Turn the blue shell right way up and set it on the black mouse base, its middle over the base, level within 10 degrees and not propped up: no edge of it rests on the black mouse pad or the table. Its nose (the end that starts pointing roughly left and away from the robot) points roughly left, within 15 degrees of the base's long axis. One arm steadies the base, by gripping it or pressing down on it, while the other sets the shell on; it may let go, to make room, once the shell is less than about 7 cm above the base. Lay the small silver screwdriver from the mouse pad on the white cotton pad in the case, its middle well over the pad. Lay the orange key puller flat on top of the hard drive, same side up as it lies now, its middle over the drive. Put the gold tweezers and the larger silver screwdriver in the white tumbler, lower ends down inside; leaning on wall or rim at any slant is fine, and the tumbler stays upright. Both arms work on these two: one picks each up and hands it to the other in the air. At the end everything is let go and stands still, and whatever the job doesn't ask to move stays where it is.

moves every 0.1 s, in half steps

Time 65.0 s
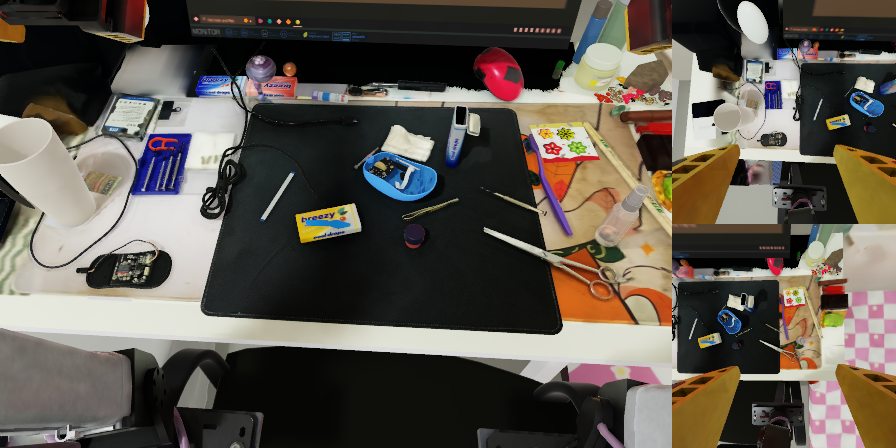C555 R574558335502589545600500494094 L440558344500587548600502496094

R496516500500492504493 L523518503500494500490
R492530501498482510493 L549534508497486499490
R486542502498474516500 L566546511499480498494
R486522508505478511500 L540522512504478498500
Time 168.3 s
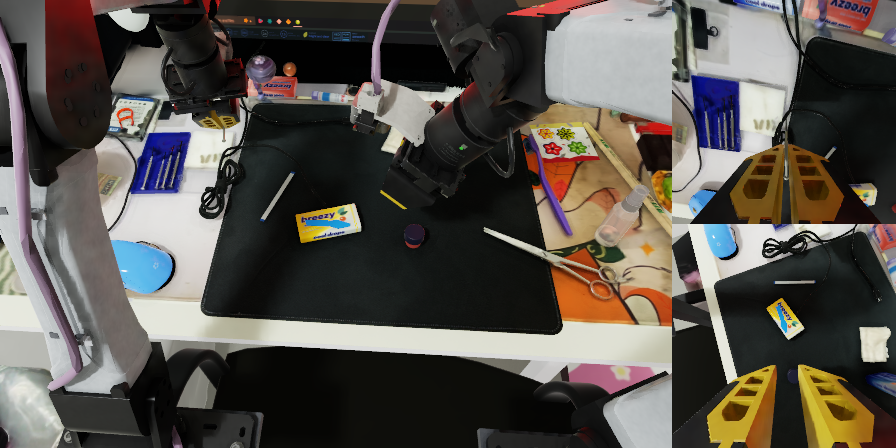C555 R512604338450584519538502593021 L453617378498598520599499515003

L455558506492470501498
L454564504490470502498
L461558501490476502498
L473556498492484501498
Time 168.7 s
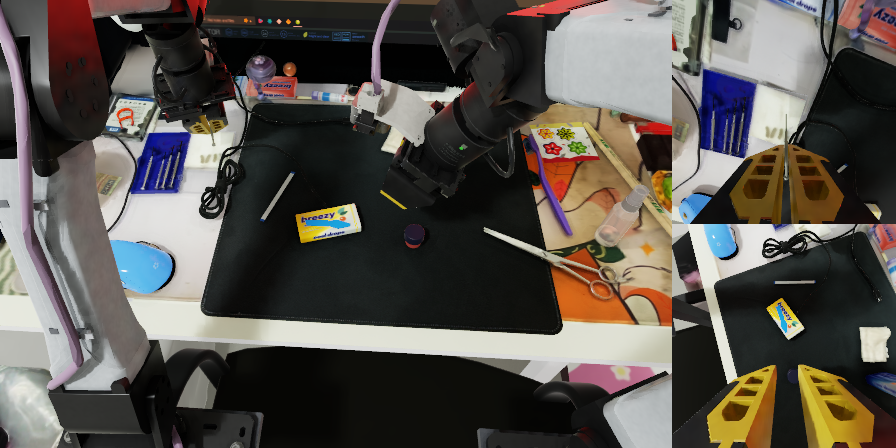C555 R512604338450584519538502593021 L448621380496598519596499527003

L482554499492490501498
L486558497492492501498
L487558495490494502498
L490556491490494502498
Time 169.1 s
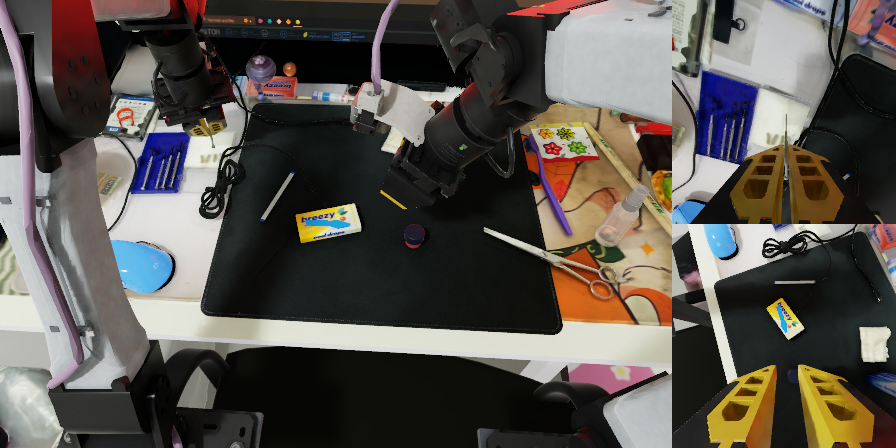C555 R512604338450584519538502593021 L447623381495598519595499530003

L490556491490496502498
L490558491490496502498
L491560489490496502498
L491556489490496502498
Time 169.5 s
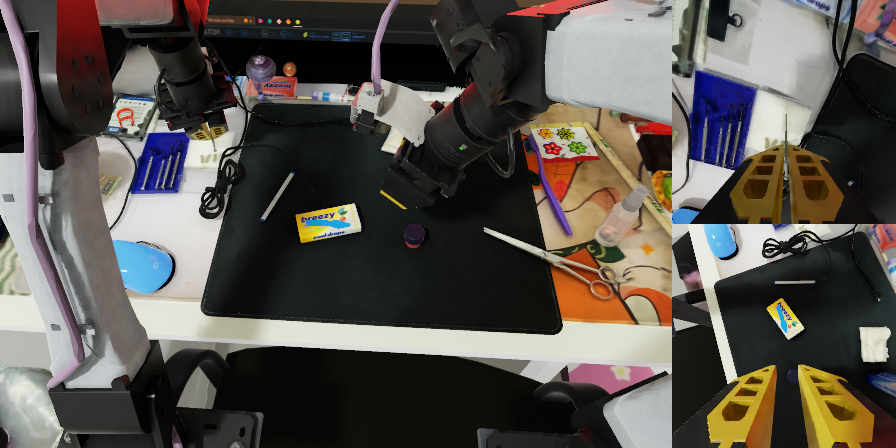C555 R512604338450584519538502593021 L447626381495598519595499530003

L491550489490496502498
L492544490490498502498
L491542489490498502498
L490542487489498500498
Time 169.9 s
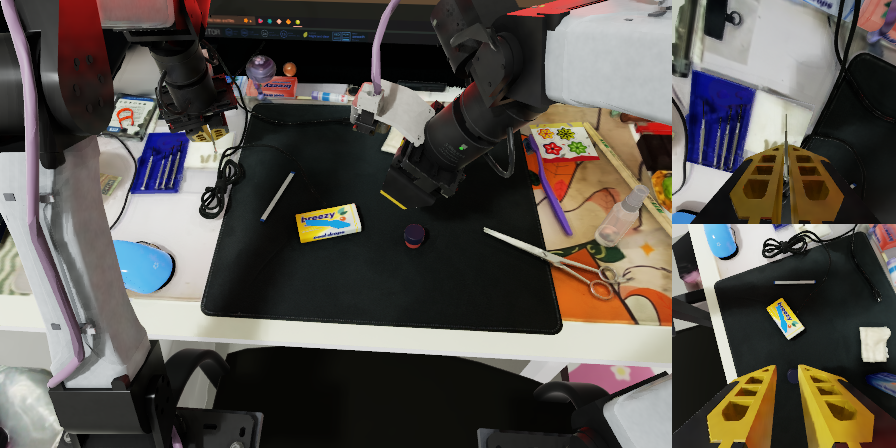C555 R512604338450584519538502593021 L447627381495598520595498531003

L490540487489498500498
L492536486490498502498
L496522491494498500498
L499506498
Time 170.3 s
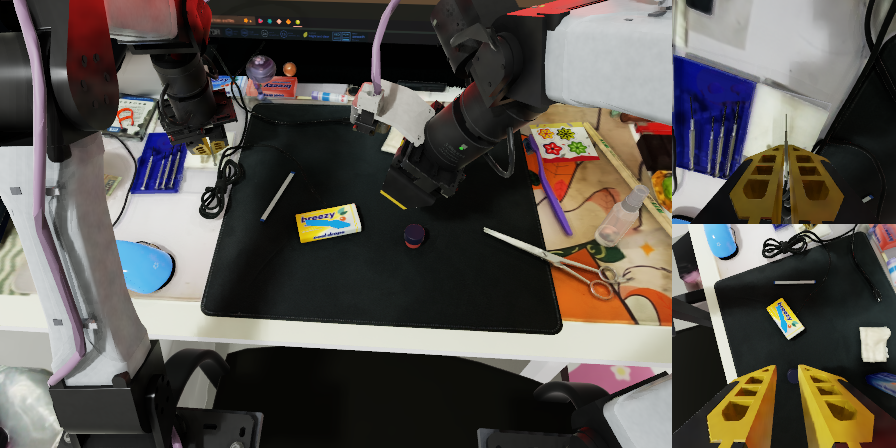C555 R512604338450584519538502593021 L445632379495599515595500532003

hold
hold
L501498502500500500525
L501496502500500500525
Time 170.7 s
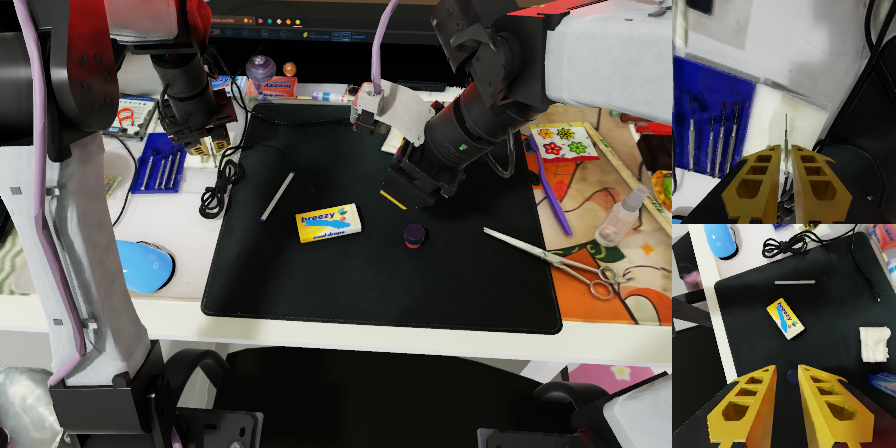C555 R512604338450584519538502593021 L445632380495599515595500532018

L502452495500500500517
L503406488
L503364477
L502332469
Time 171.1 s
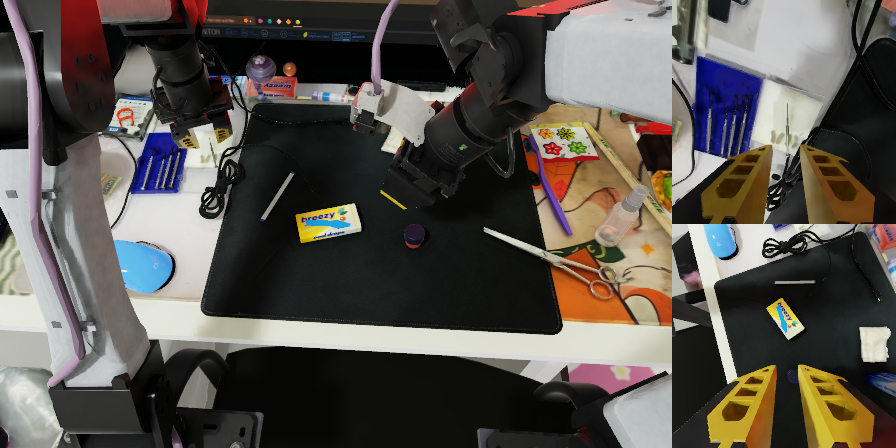C555 R512604338450584519538502593021 L445626378495599512595501532027

L502366469
L502418473
L503468475
L501488482
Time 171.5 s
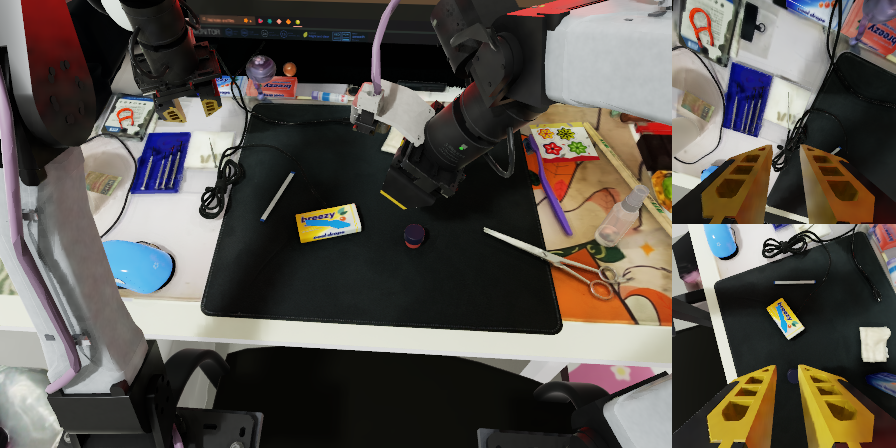C555 R512604338450584519538502593021 L445611376495599515595500532027

L502486490
L502486495
L501484497
L500484500
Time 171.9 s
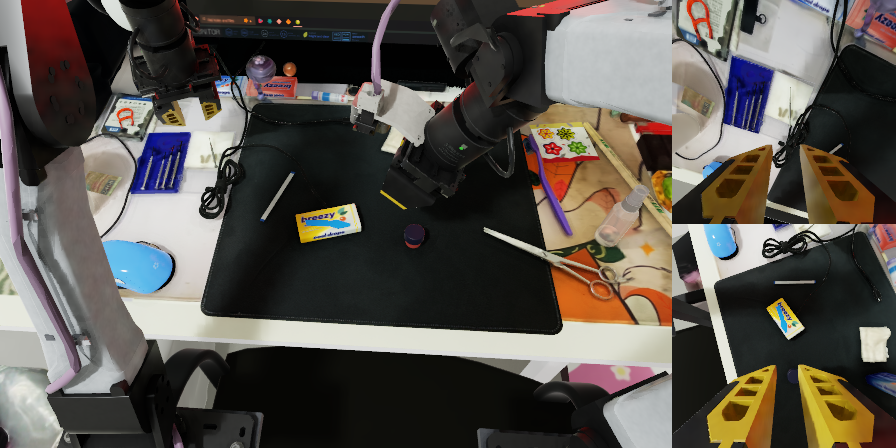C555 R512604338450584519538502593021 L445611374495599513595501532027

L501484502
L502486504
L502488504
L502492504
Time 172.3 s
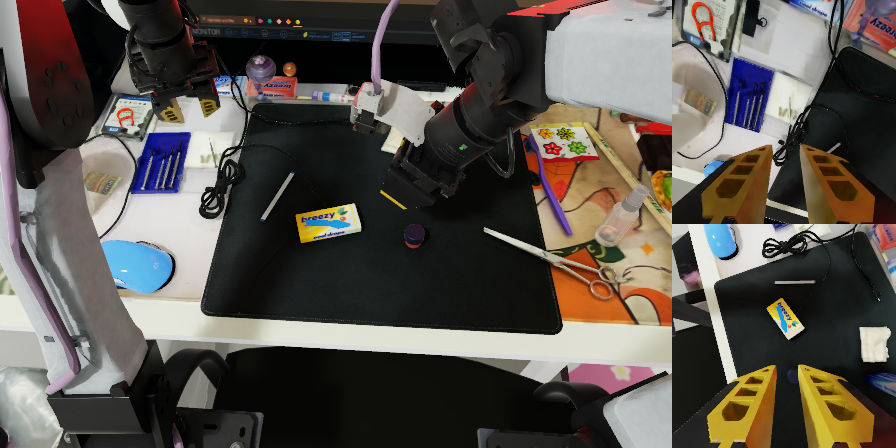C555 R512604338450584519538502593021 L445610375495599514595501532027

L500496504
hold
hold
hold
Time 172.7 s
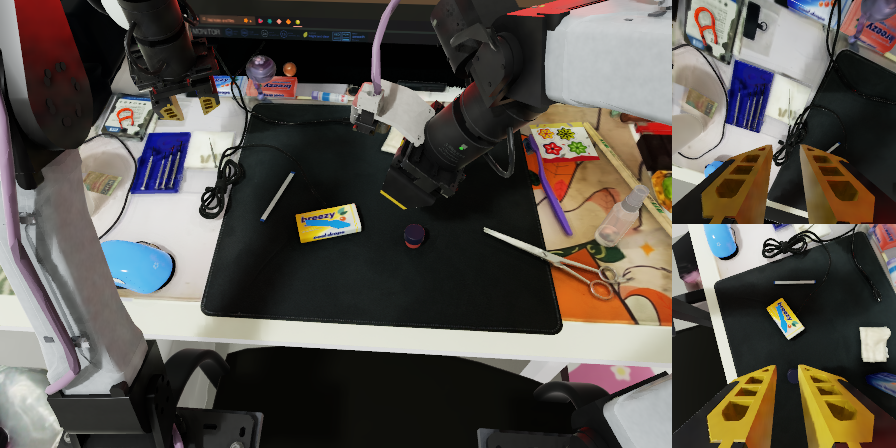C555 R512604338450584519538502593021 L445609375495599515595500532027

hold
hold
hold
hold
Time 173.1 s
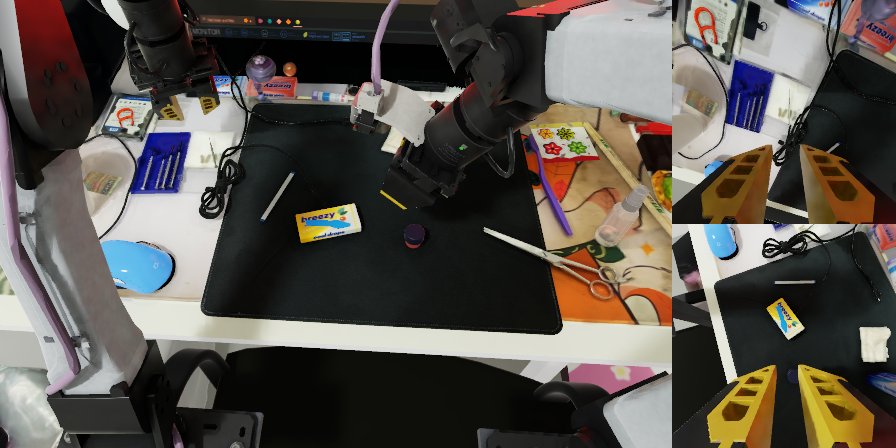C555 R512604338450584519538502593021 L445609375495599515595500532027

hold
hold
hold
hold
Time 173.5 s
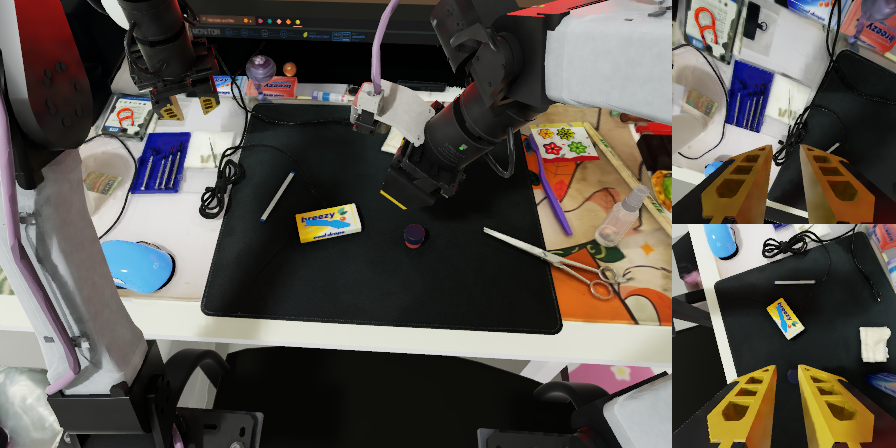C555 R512604338450584519538502593021 L445609375495599515595500532027

hold
hold
hold
hold
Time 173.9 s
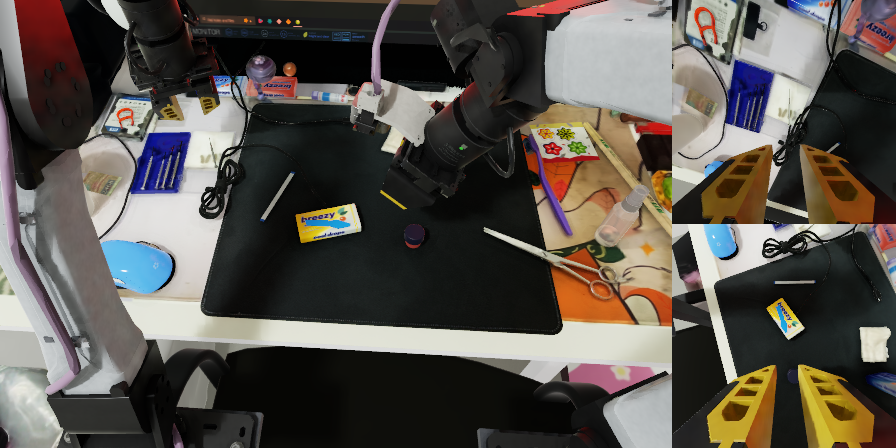C555 R512604338450584519538502593021 L445609375495599515595500532027

done
